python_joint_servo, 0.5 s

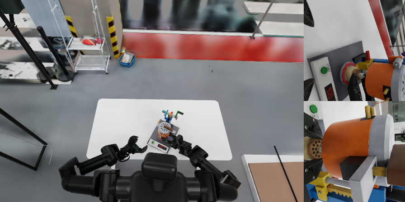R joints -7 -47 41 -106 -34 4 6, 456 -70 76, 65 68 -34, 73 -69 1, 40. L joints -21 65 -59 -127 54 18 17, 395 90 82, 61 -55 -57, -67 -74 0, 96. Camera -109 45 1399, 56 -1 -83, 2 -100 2
right.servo_j([-0.126, -0.827, 0.718, -1.842, -0.587, 0.064, 0.103])
right.gripper.move(0.040)
left.servo_j([-0.358, 1.142, -1.023, -2.211, 0.948, 0.317, 0.294])
left.gripper.move(0.096)

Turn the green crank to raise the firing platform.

right.servo_j([-0.127, -0.829, 0.718, -1.847, -0.588, 0.073, 0.102])
right.gripper.move(0.052)
